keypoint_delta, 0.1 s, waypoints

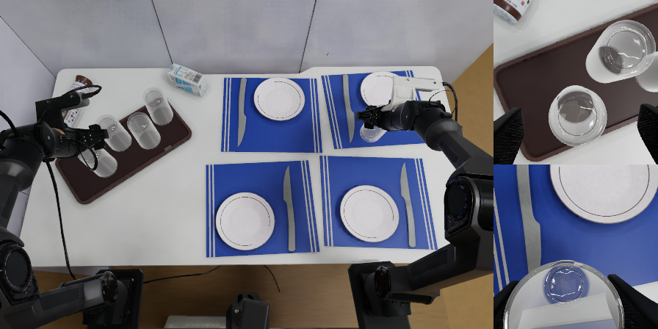R 347 747 415, 3 89 46, 100 0 -8, 63. L -389 701 322, -11 91 40, 97 0 26, 85. Camera 863, 0 93 36, 100 0 0

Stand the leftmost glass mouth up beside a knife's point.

R504503508542498503460497509 L500516501494501497502499500
